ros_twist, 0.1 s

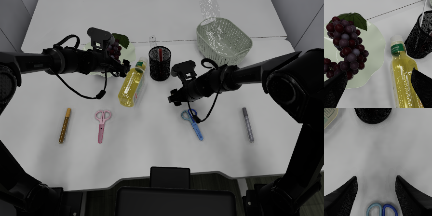R 349 -79 46, 43 27 -86, 41 -91 -8, 57. L 432 154 123, 64 -24 -73, -36 -93 -1, 99. Camera -114 -1 697, 54 -1 -84, -1 -100 1

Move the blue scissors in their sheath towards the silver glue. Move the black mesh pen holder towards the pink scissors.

right_twist: {linear: {x: -0.051, y: -0.027, z: -0.008}, angular: {x: -0.14, y: 0.29, z: -0.04}}
right_gripper: {position: 0.058}
left_twist: {linear: {x: 0.020, y: -0.127, z: 0.010}, angular: {x: -0.12, y: -0.28, z: -0.20}}
left_gripper: {position: 0.100}
